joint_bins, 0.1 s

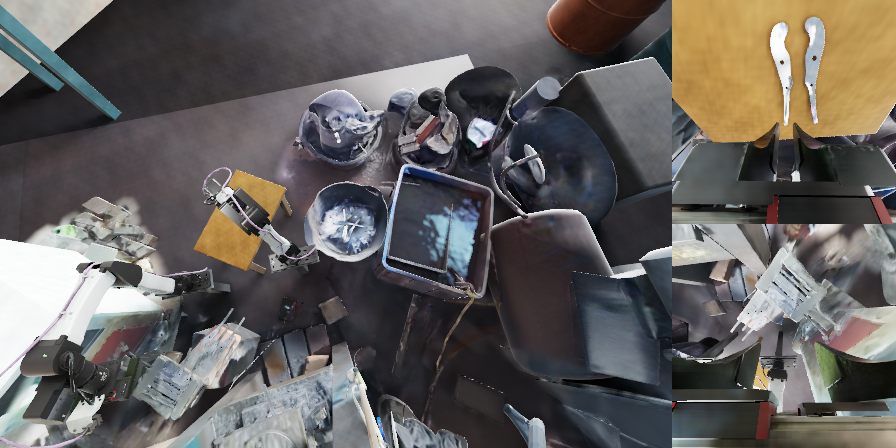R joints -10 86 111 -87 -4 -9, 276 -273 589, 48 -1 -88, -1 -100 0, 87. L joints -144 109 60 -28 -4 -12, -270 31 256, -15 -19 -97, -74 67 -2, 21. Camera 221 358 1477, -26 7 -96, 24 97 1

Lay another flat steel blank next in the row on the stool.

128 128 128 128 128 128 255 128 128 129 127 128 129 63
